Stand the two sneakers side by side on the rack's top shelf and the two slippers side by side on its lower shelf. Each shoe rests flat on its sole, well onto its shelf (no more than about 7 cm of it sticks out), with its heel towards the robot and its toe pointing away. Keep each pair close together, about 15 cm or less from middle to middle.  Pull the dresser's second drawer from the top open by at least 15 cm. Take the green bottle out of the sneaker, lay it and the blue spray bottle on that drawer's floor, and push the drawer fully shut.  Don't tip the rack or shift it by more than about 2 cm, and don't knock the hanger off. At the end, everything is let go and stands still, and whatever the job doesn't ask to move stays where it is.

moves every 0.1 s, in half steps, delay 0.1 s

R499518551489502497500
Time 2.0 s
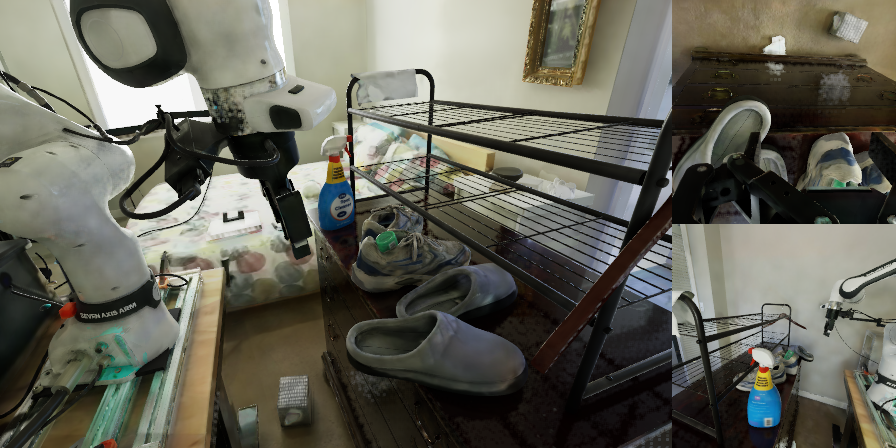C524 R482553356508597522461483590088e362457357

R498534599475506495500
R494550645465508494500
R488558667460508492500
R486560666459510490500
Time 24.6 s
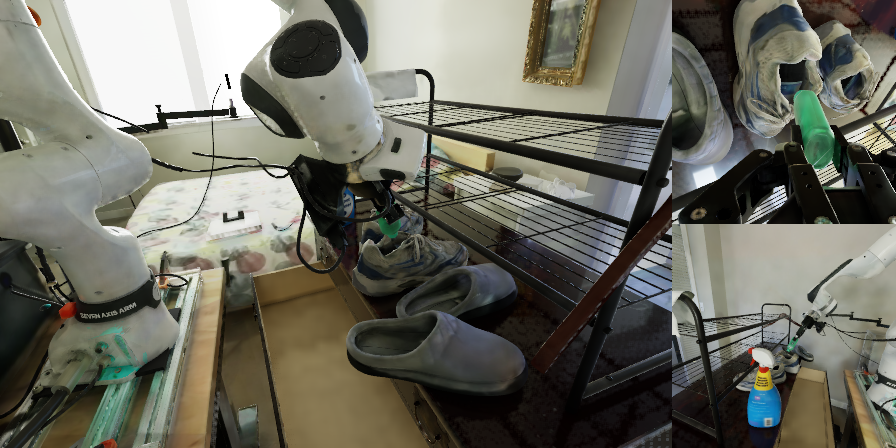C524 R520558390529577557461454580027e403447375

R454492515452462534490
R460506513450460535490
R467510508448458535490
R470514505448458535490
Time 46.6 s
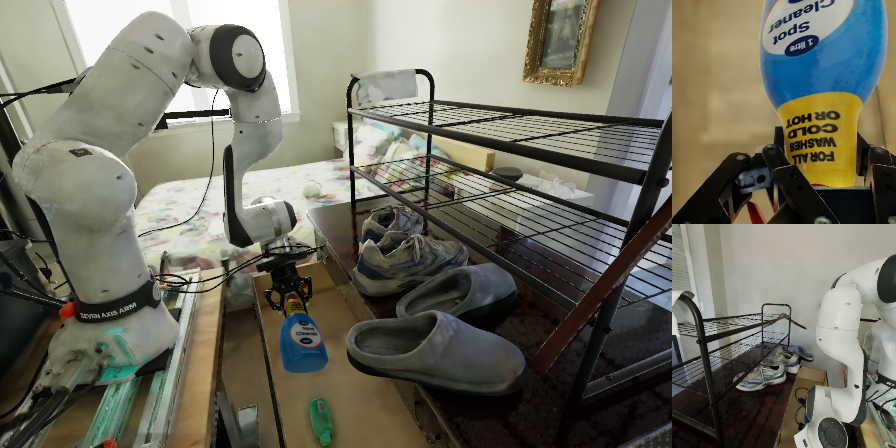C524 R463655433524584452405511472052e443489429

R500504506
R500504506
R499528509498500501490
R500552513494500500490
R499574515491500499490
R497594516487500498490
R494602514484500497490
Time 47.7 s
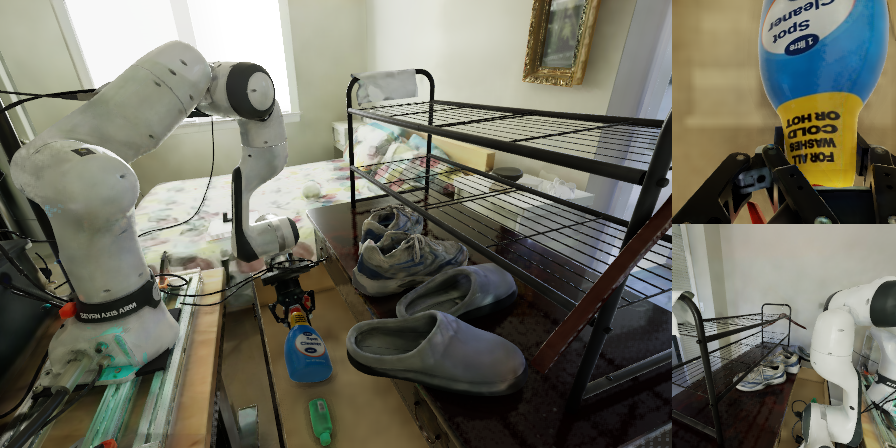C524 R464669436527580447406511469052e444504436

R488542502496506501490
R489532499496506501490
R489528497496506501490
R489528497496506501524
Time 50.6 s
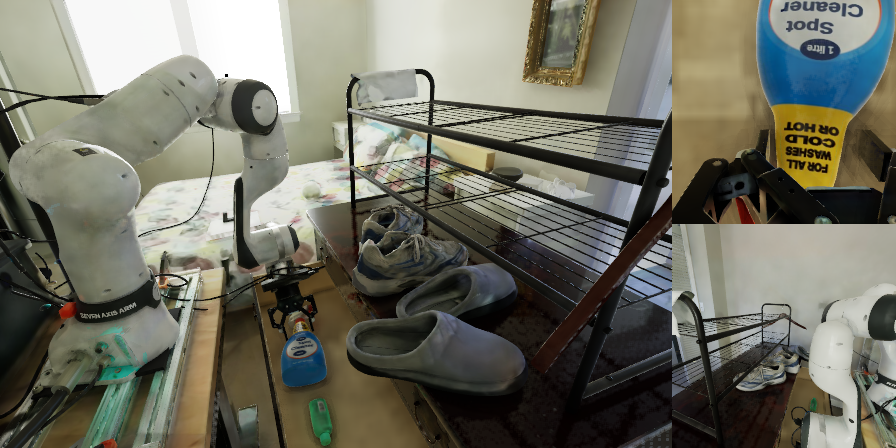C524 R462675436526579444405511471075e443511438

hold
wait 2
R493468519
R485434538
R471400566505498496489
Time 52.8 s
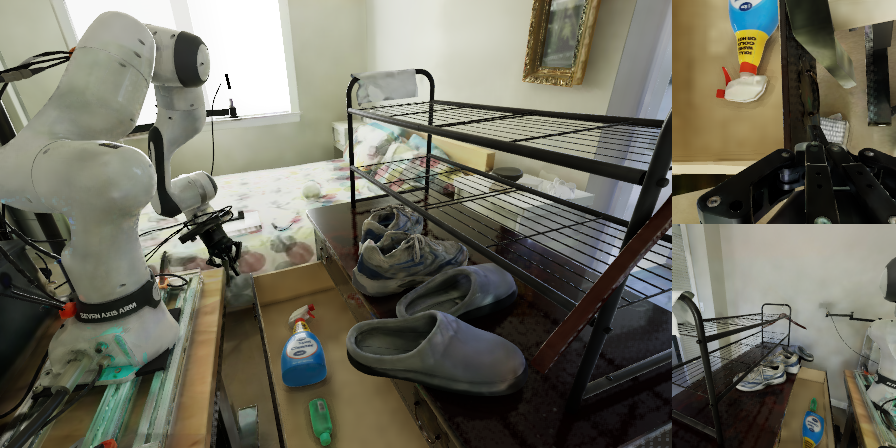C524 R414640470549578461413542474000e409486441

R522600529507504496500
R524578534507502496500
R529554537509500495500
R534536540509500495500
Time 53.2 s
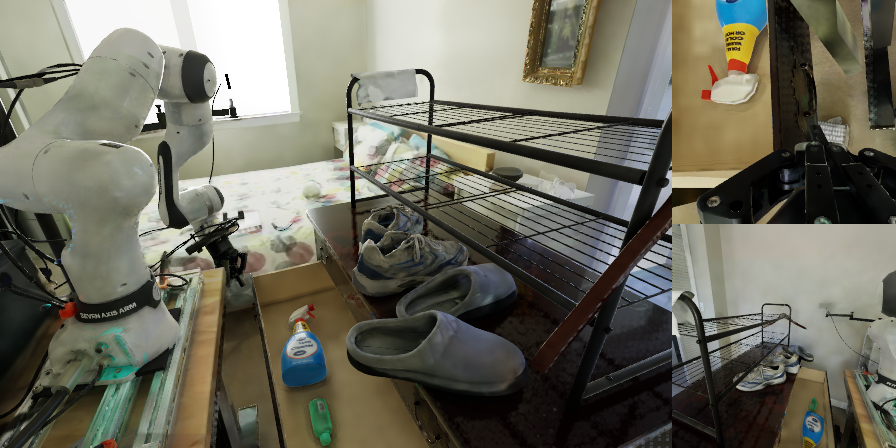C524 R416650470548577458412542476000e409494445

R536526541510498497500
R545524542510498497500
R554524544510496497500
R579524550509494495500
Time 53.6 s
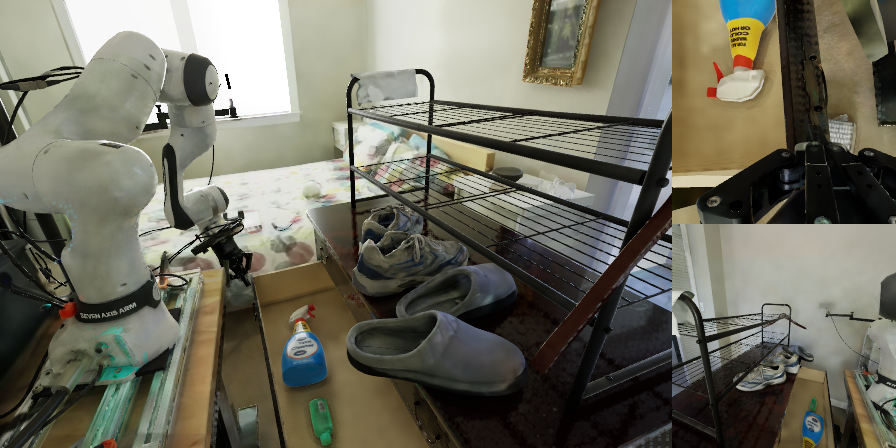C524 R419651472549577459413543477000e409495446

R602524558510494491500
R631524569510492486500
R652524575514490483500
R664524580514488479500
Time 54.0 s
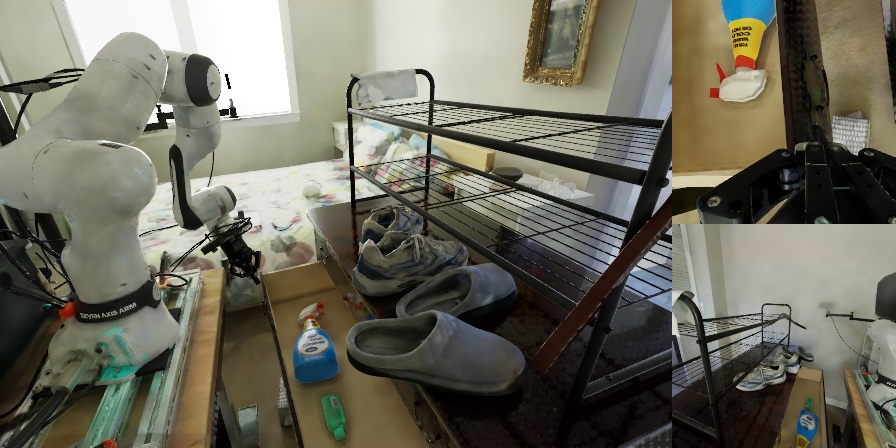C524 R429651475551576460414546478000e411496446

R667522581515488476500
R660522579515488474500
R653520577514488472500
R646520575516488470500
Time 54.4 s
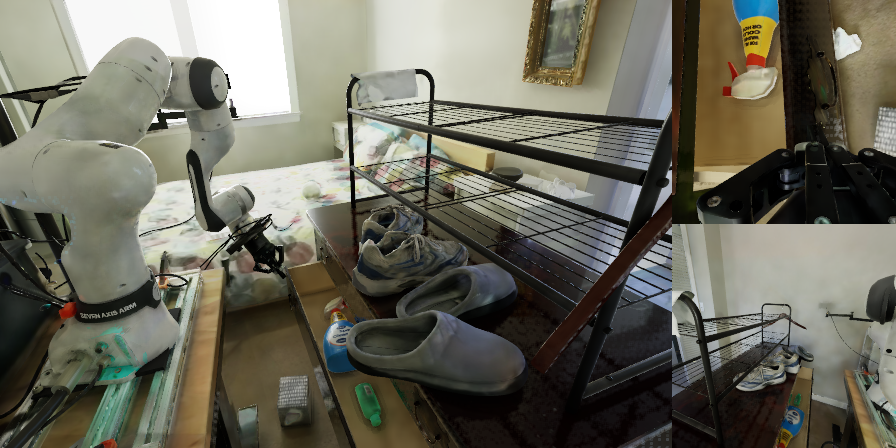C524 R449651482560572465420555478000e414499447

R641520575517488469500
R622522568517488474500
R602520562514490479500
R578520555512492484500
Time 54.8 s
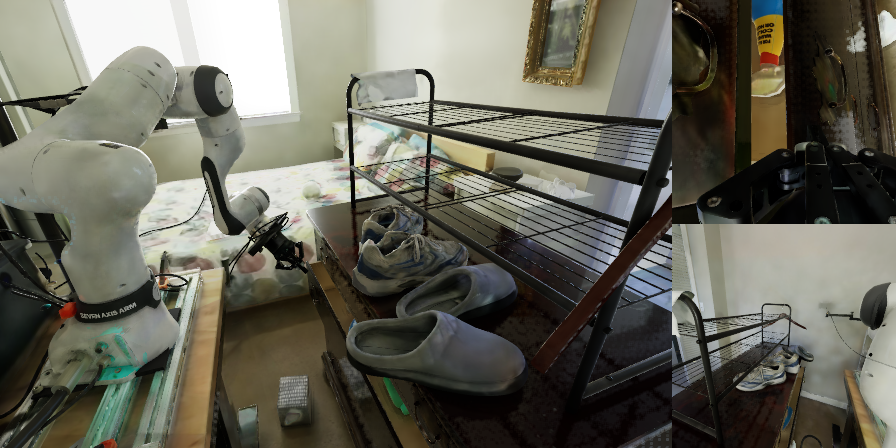C524 R467651488568566469427565478000e416504448

R559520548509492489500
R549522543508492493500
R546522540506492494500
R550522539507492496500
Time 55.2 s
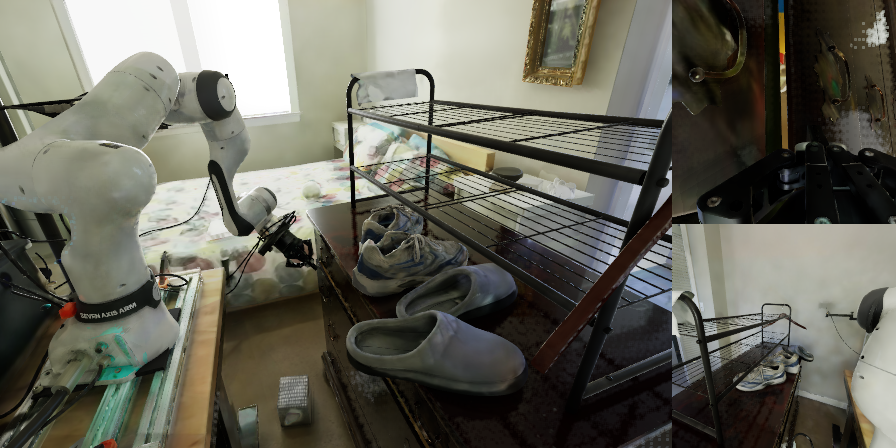C524 R474651491571564470430568479000e417507449

R553522540505492496500
R548522537505492496500
R541522535505490496500
R536522533505490496500
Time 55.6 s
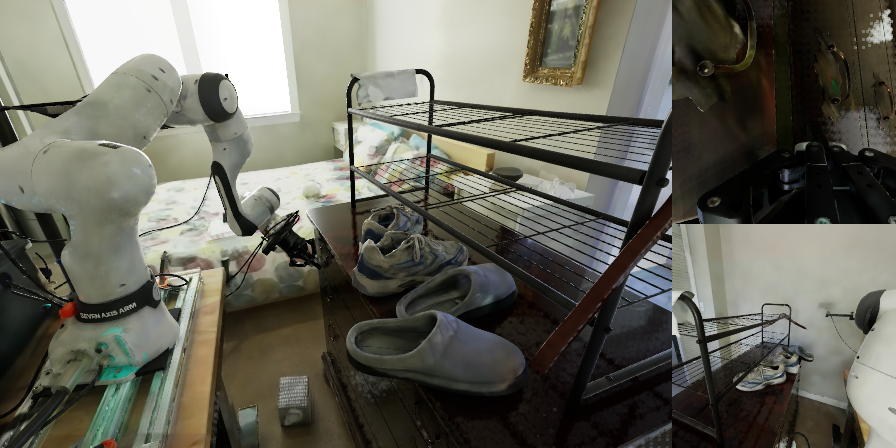C524 R476651492571564470430568480000e417508449

R536522533505490496500
R536522533505490496500
R536522533505490496500
R536522533505490496500
R536522533505490496500
R536522533505490496500
R536522533505490496500
R536522533505490496500
R536522533505490496500
R490498516506492498500
R446476501506492498500
R430448485518502511514
R421422471530512522507
R434402458543522535513
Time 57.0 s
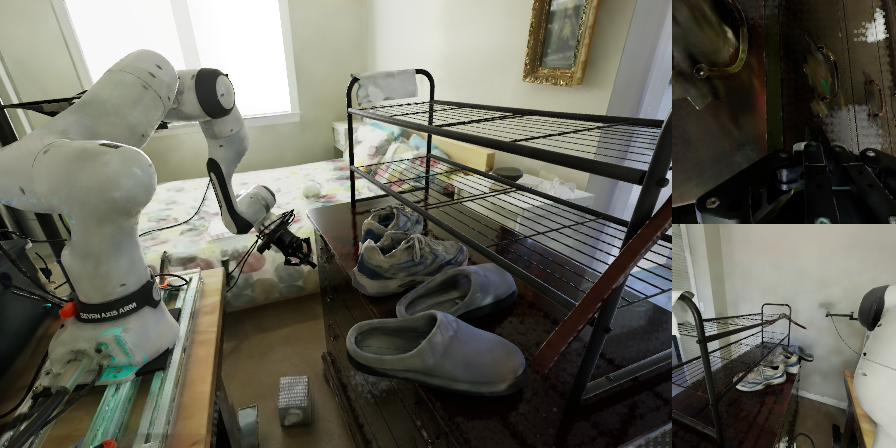C524 R471648492570566472428567482007e417503447

R449392445549530543500
R458388436552536551515
R459390431552538553508
R455392432552540553515
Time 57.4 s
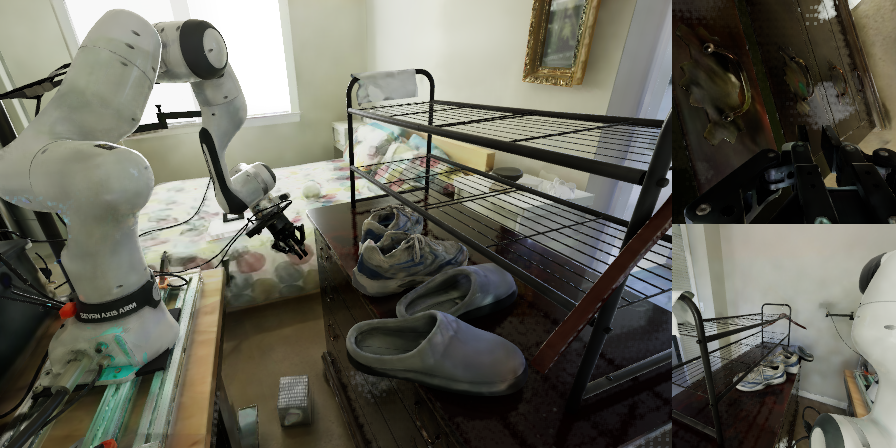C524 R464635487551584480415553505021e421483435

R450392436552538551509
R461392437548534546512
R476390436544528539505
R510388434536522528507
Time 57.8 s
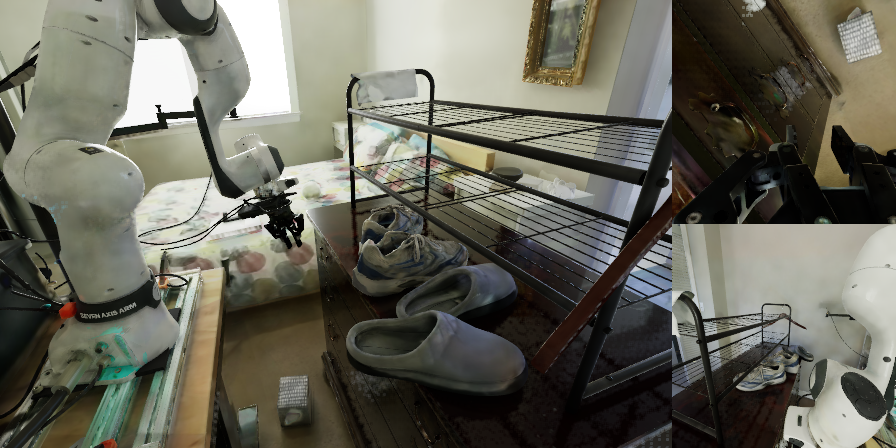C524 R459620479526597496409526534037e426465416

R538386429532516521500
R571382427525510511500
R595380423521504502500
R610380423518502496500
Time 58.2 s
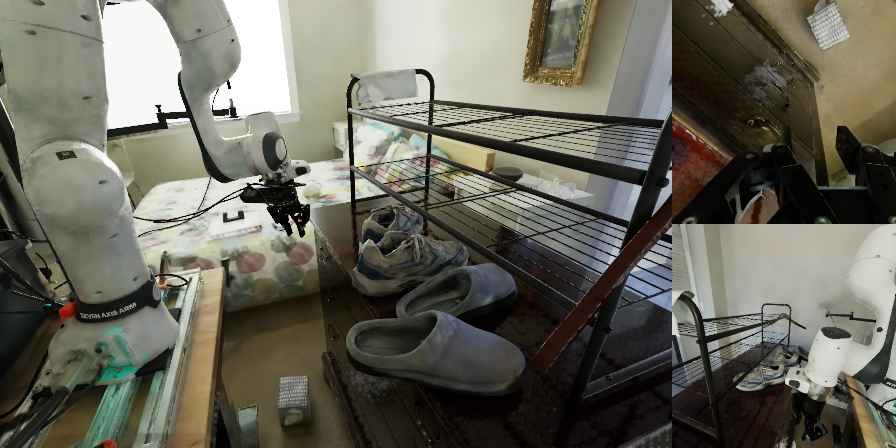C524 R466605468513599507411509545042e424455397

R616380423517500493500
R619380424514498491500
R619380424512498492500
R621386426510498493500
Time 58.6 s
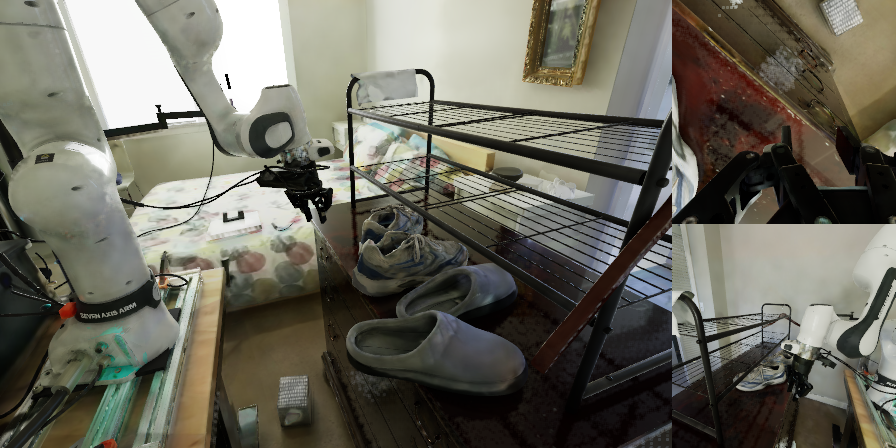C524 R483589456515598515412506548042e415449385

R627390424510500493500
R640428426508498493500
R650464425509498495500
R614492451505498496500
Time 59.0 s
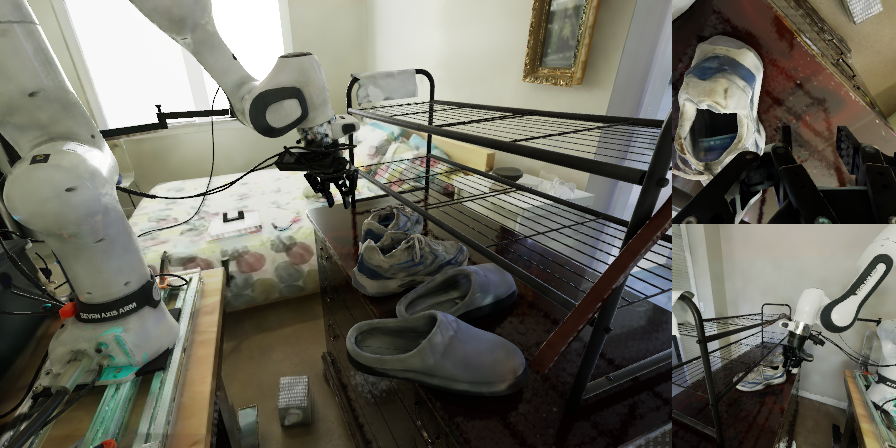C524 R500575443518596520413506548042e409447378

R579506477
R547510504
R533504517
R528500516
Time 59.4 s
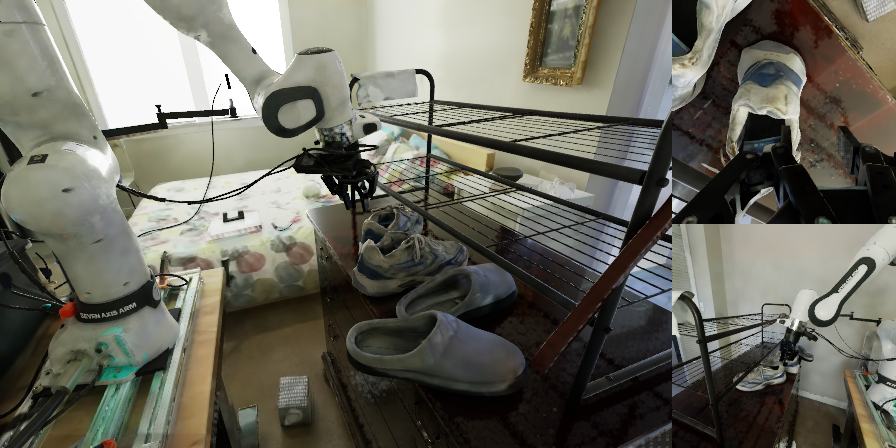C524 R509575436518596521413506548042e412448378

R525498513
R518500509
R509502503
R502500499
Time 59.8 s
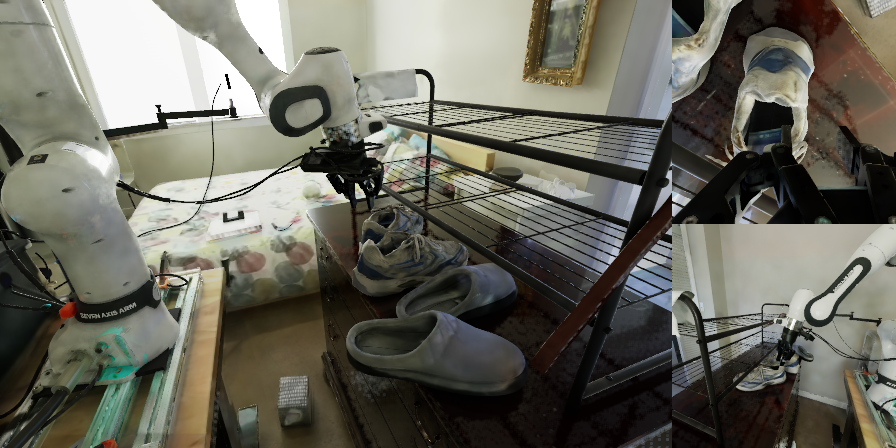C524 R512575438519596522412506548042e415448379

hold
R497498497
R497498497
R497498497
R497498497
R497498497
R497498497
R497498497
R497498497
R496498499
R496498499
R496498499
R496498499
R496498499
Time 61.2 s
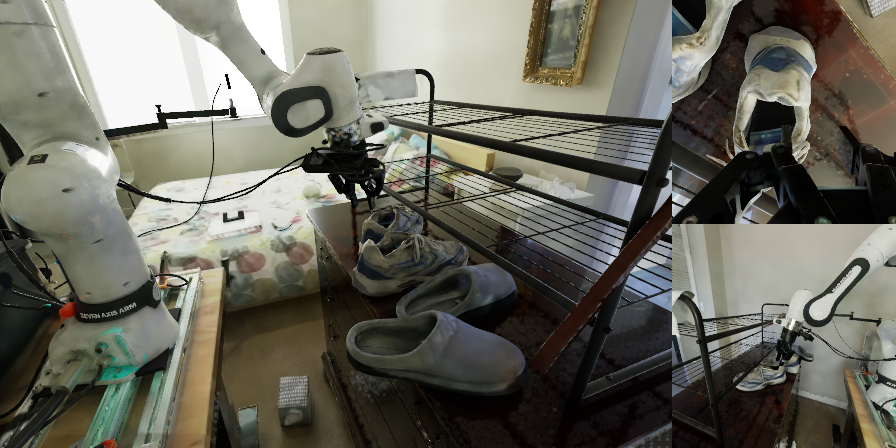C524 R513575438519596522412506548042e415449380

hold
hold
hold
hold
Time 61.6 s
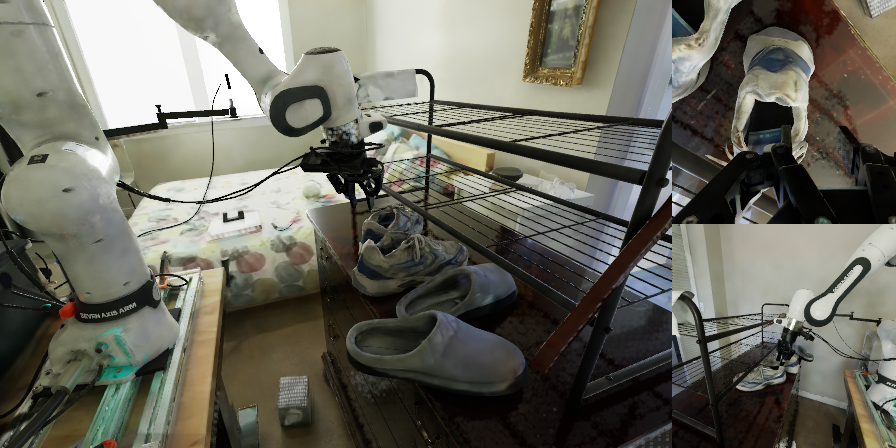C524 R512575438519596522412507548042e415448380

hold
R516534505506498500500
R530566509512496498500
R534594514508496506500
R535612518498496513500
R534598523495498512500
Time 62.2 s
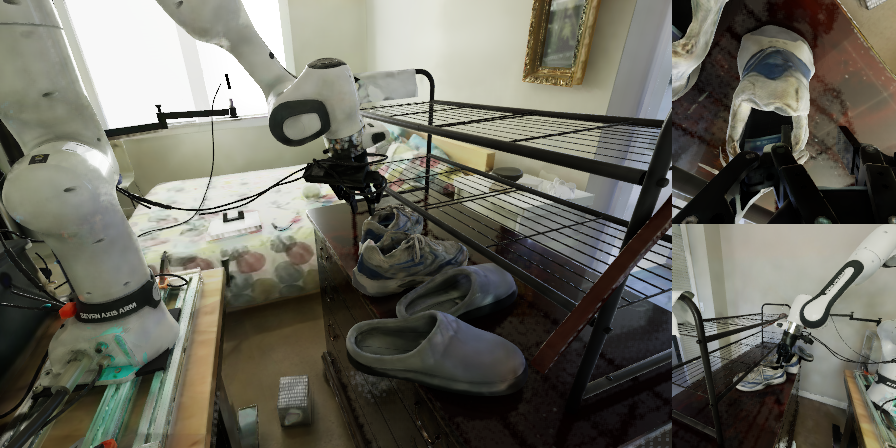C524 R512581438517595526412503547042e419450382

R533578525496500508500
R528556516
R525532513
R521518512
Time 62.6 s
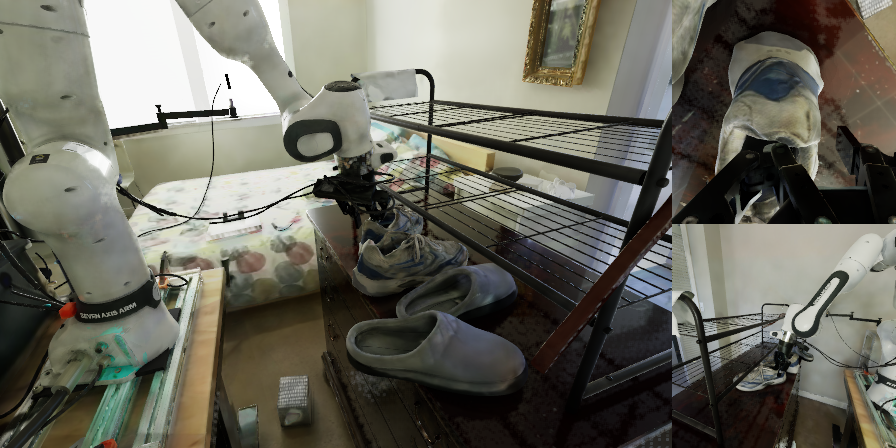C524 R514591440512596525411500546042e428453386

R518514509
R515512508
R515512508
R510510505500500500460
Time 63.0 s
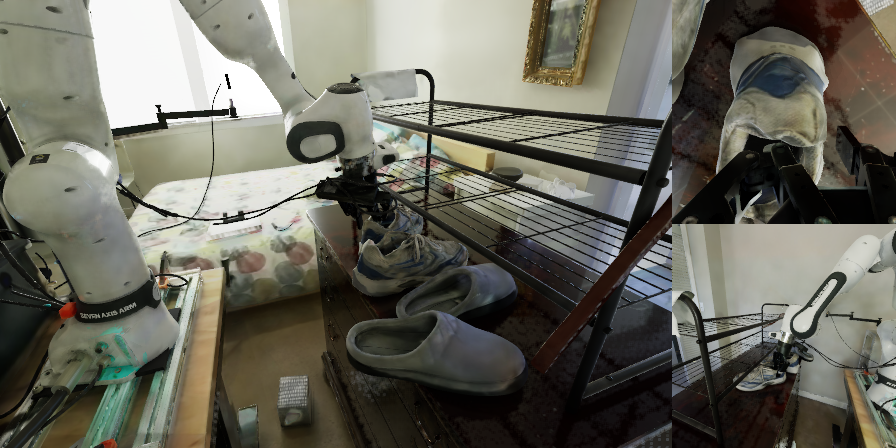C524 R516592441512596525411500546042e430454387

R508506504500500500460
R503502501500500500461
R500498500500498500471
R497496499500498500482
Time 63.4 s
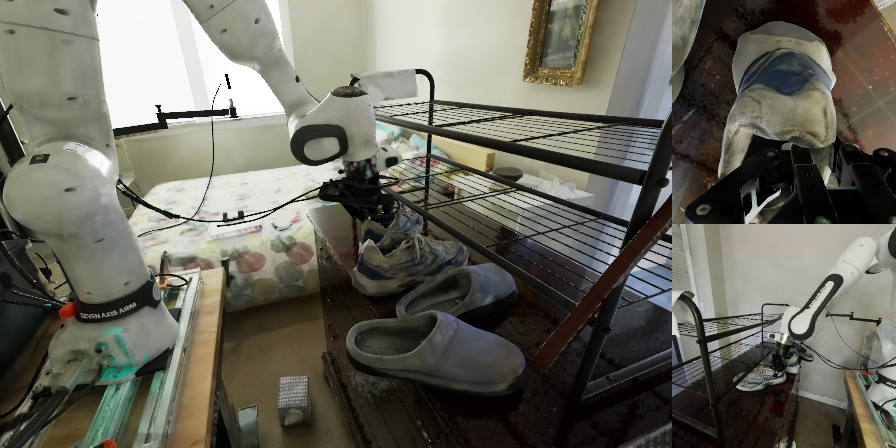C524 R517593442512596524412500547017e432455388

R497496499500500500484
R497496499500500500484
R497496499500500500484
R497496499
R497496499
R497496499
R497496499
R497496499
R497496499
R497496499
R497496499
R497496499
R497496499
R497496499
R497496499
R465492490500502500490
R433490480500506500490
R402486468500508500490
R371482459501510502490
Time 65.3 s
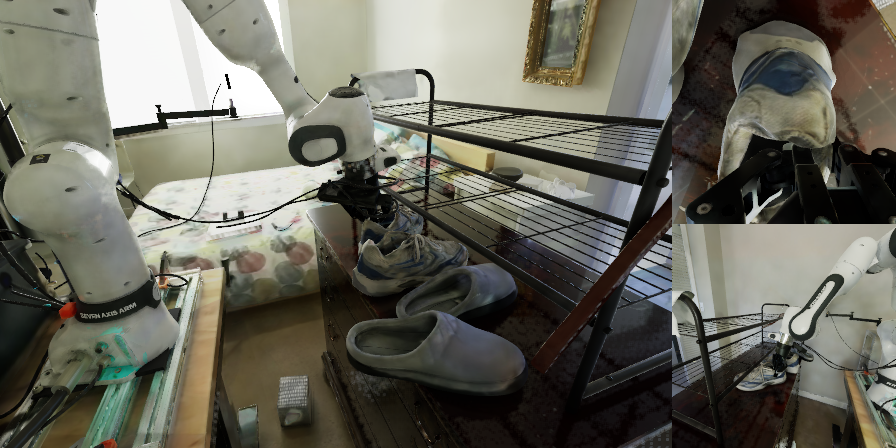C524 R516593441514596525412500547016e430454388

R353470434499506504490
R346460411498502507490
R348450391498500507490
R352440384498498507490
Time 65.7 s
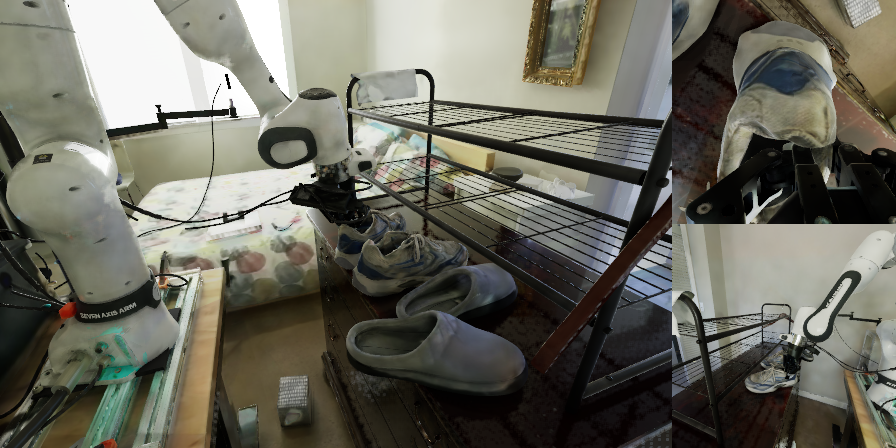C524 R500592434512596523413499549016e420450383

R364424388500498506490
R376410395
R406370423501498497490
R429336447501502491490
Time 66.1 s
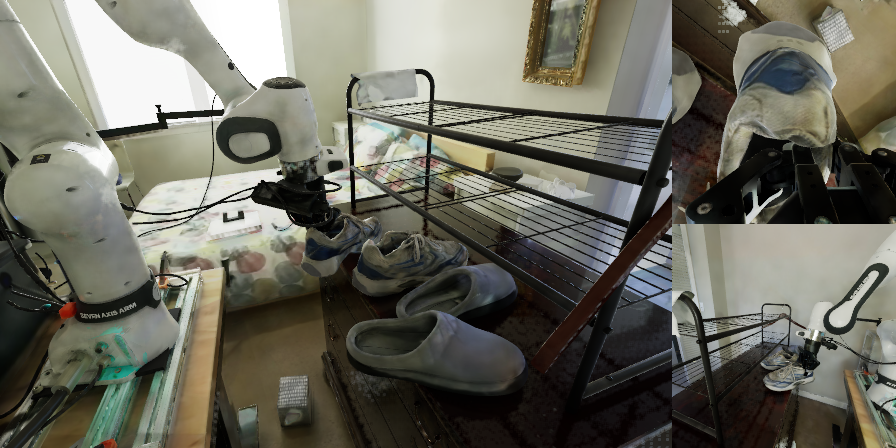C524 R483586422506597524413494549016e399447371

R451308472502510487490
R462296481500516485490e259586443
R470298486496526487490e295586471
R479302488493534490490
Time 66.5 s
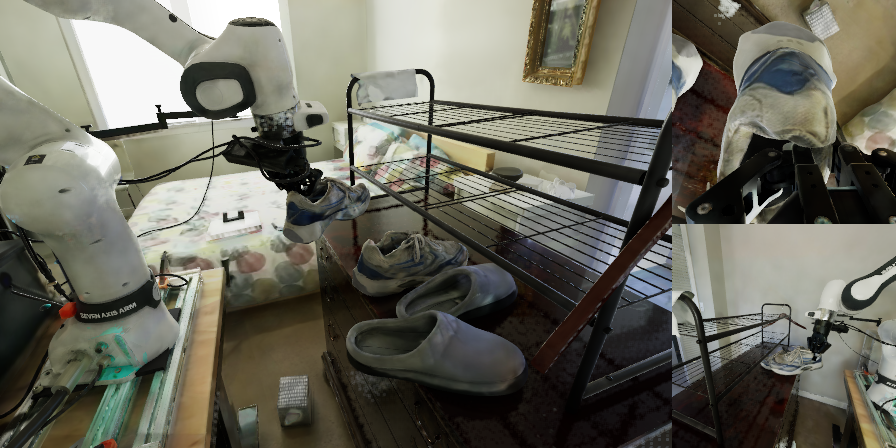C524 R477561421508596528413493549016e372452360

R493308492488546495490
R501314496487556500490
R511316501484562503490
R516318505483566507490
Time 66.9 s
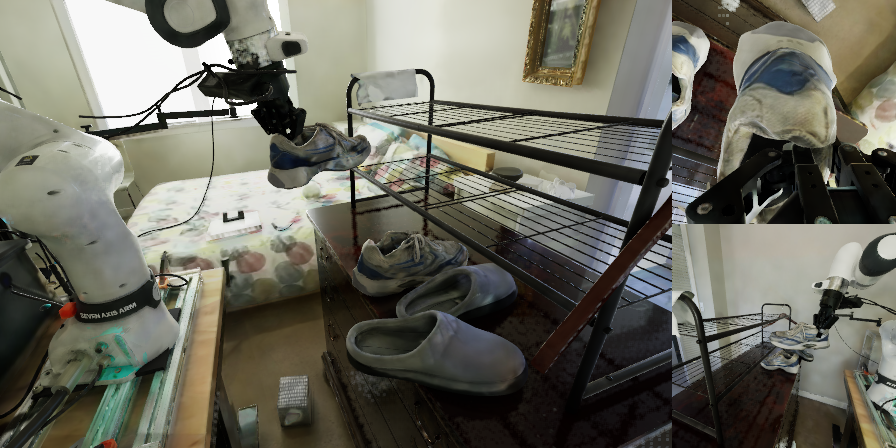C524 R474532425514595527423493564016e355460360

R521320508482570508490
R525320511482572510490
R525374500483554507490
R524428490485536505490
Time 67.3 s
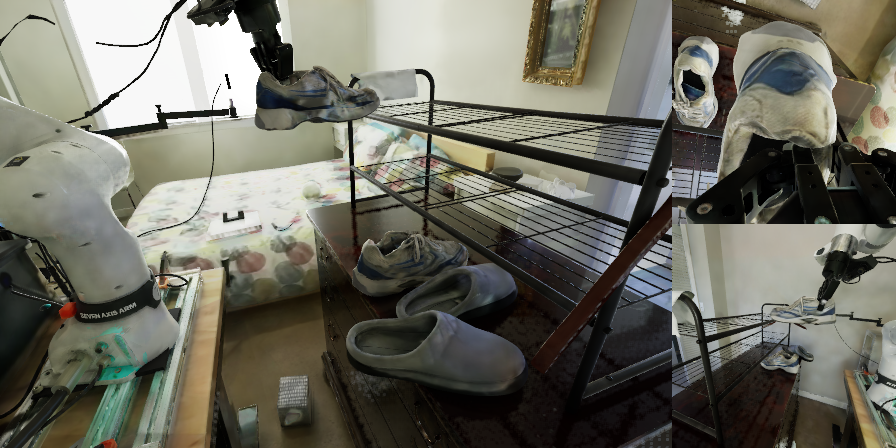C524 R475506430517596521444492583016e355460367

R521474479487524504490
R514496472487518504490
R510500472486516502490
R507496470485514500490
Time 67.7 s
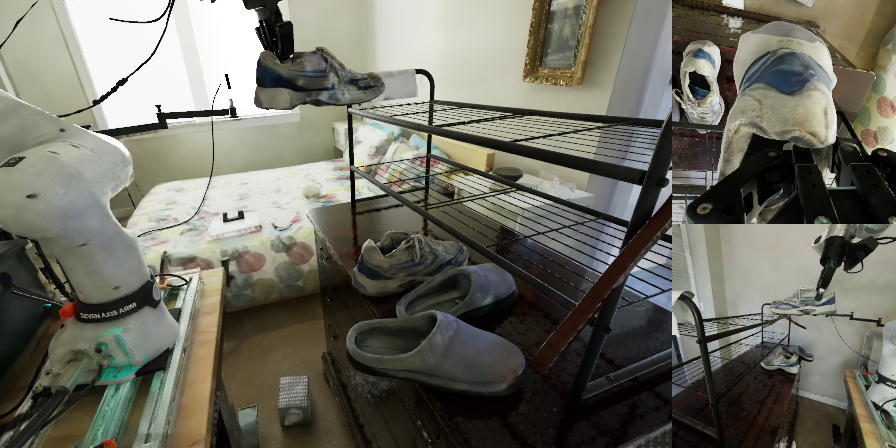C524 R477500432516597519451491587016e358457370

R505494477489512497490
R504494486493508498490
R500496494
R499498496
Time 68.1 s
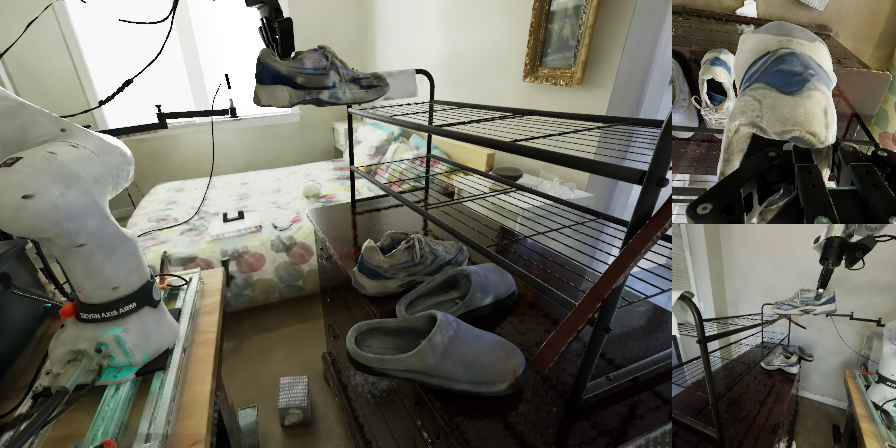C524 R478500429517598513456496590016e359457372

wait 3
R544506513501498497490
R591512528501498496490
R635516541500498494490
R662522553501498496490
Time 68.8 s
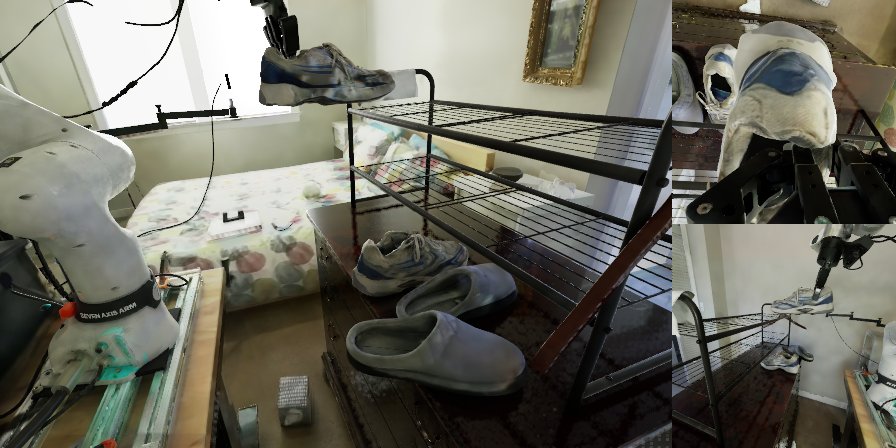C524 R482500429519597512457498590016e362456374

R674526560503496497490
R678524563503496497490
R676522564503496497490
R672520567503498497490
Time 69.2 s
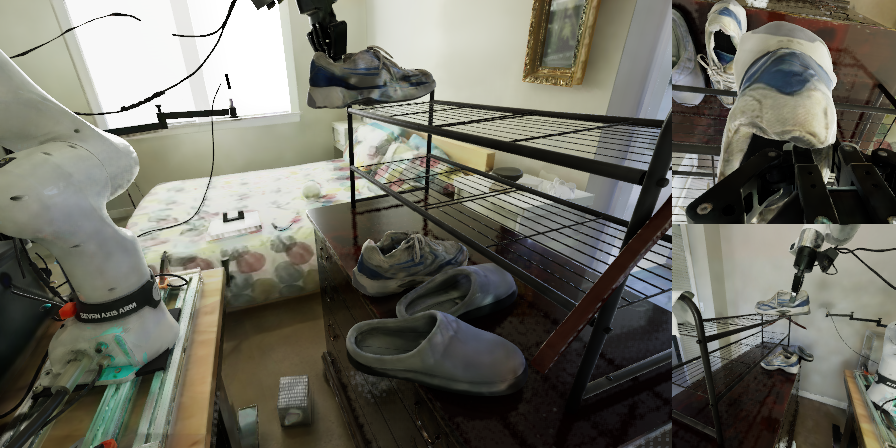C524 R505503435522597511456500590016e380449378

R669518568505498496490
R669518570505498494490
R656520568505498496490
R645524565
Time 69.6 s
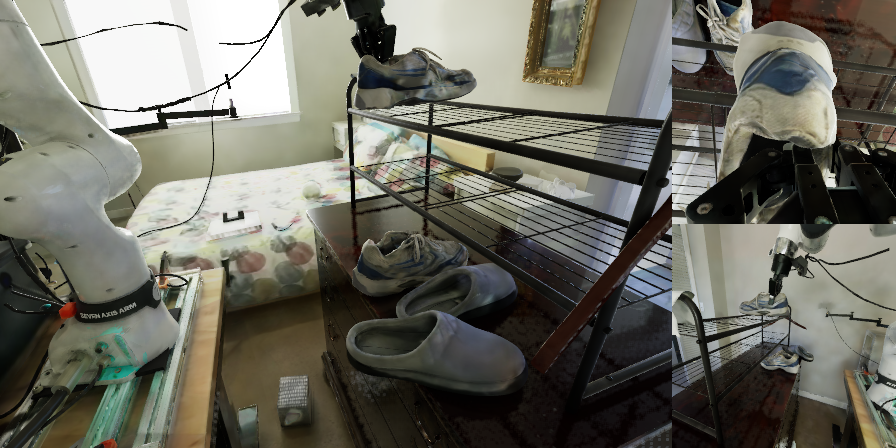C524 R528505441525596511456502590016e403447380

R620530560505498503490
R602532556505498503490
R570532547
R544532540
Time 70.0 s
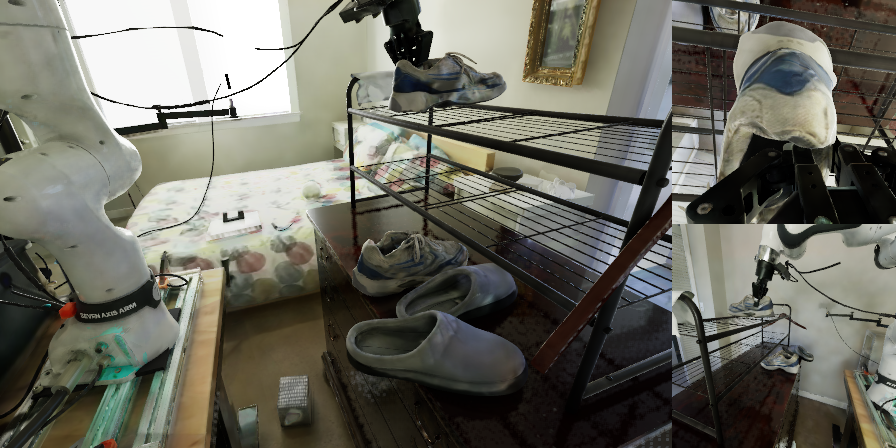C524 R545509446525596512456501590016e421450381

R522524535
R508516531
R500510527
R496508527
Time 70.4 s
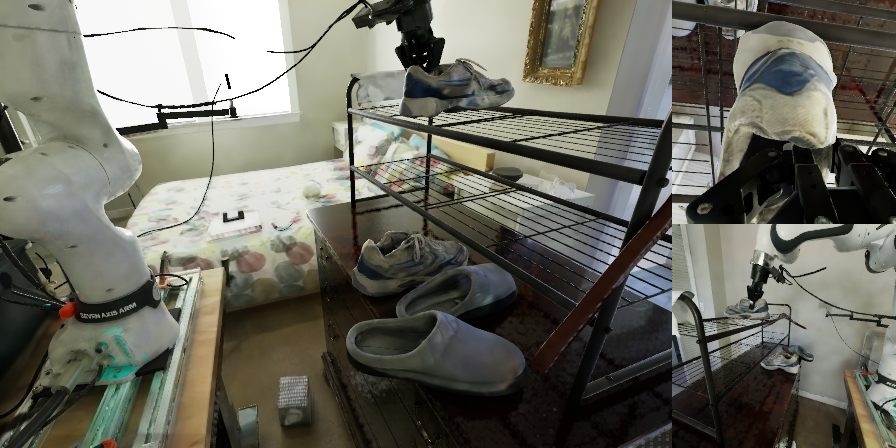C524 R549511447525596513456499590016e428452381

R495510525500498500524
R496512520501498502524
R500510513501498502524
R503512503501500502515
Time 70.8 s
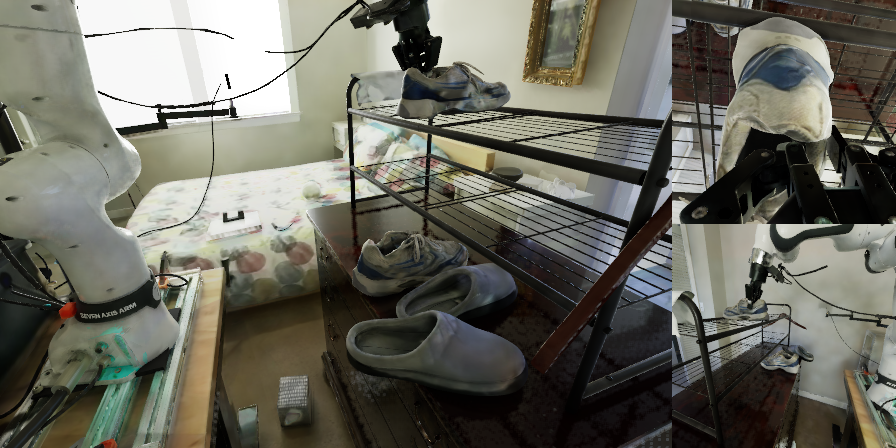C524 R548511450525596513455500589030e428452381

R503514497499500503506
R503512497
R501508497
hold
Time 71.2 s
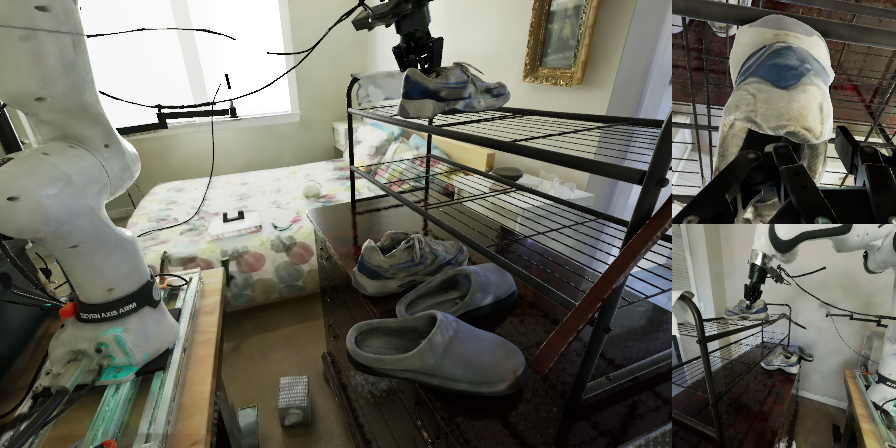C524 R549512451524596513455499589040e429453382

hold
R496496499
R496496499
R497498497
R497498497
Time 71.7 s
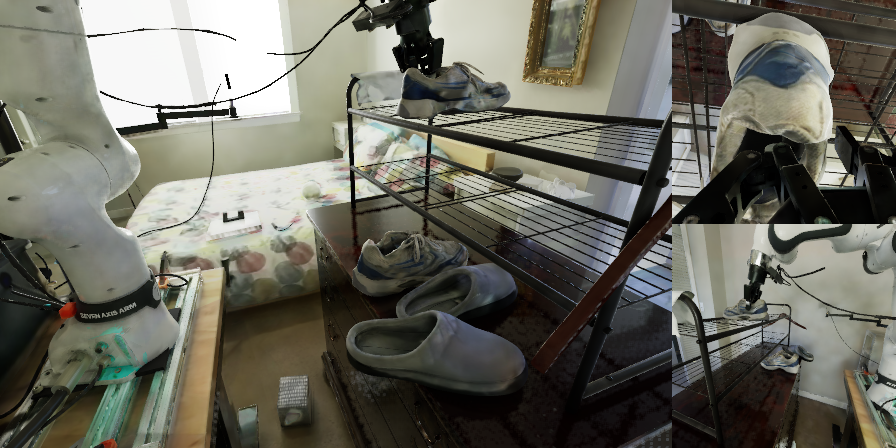C524 R549513451524596513455499589040e429453382

R497500497
R497500497
R497500497
R497500497
R497500497
R497500497
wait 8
R500456500
R501410502
R481374493
R463356489
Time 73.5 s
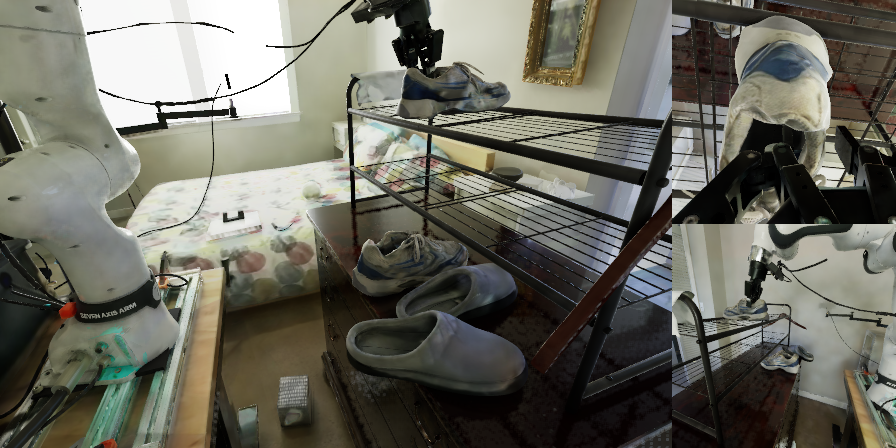C524 R548507450523596512455500589040e428453382

R422398466
R385444449500496500500
R360490431499494503500
R347520415497494503500
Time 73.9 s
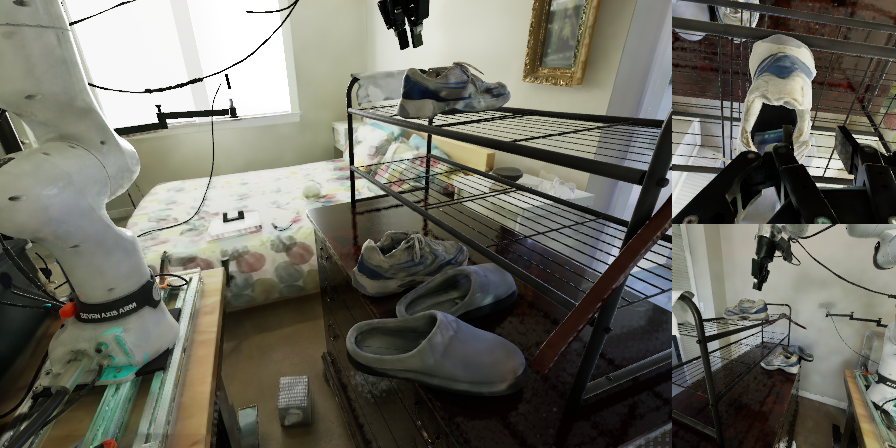C524 R539490445525596511456501590040e419450381

R358550409497494503500
R373572410496494501500
R409608420500492500500
R441634433502492499500
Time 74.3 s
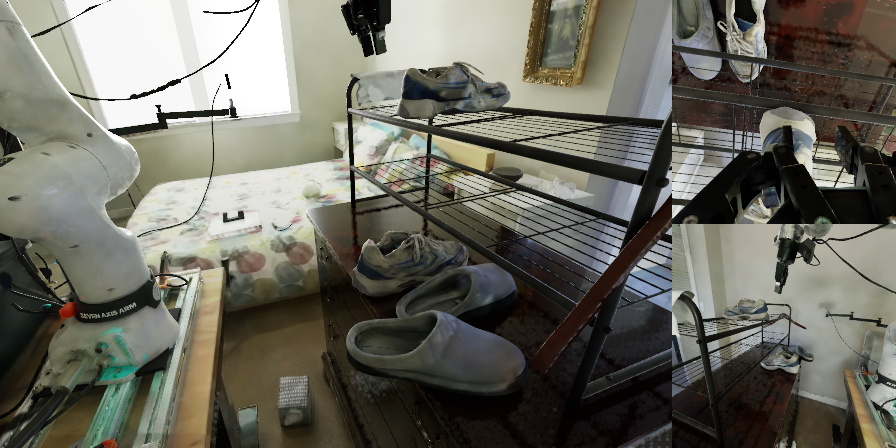C524 R519494433521597507455503589040e397447379

R472660444504490499500
R493674452506490498500
R503680457506490498500
R506678460506490500500
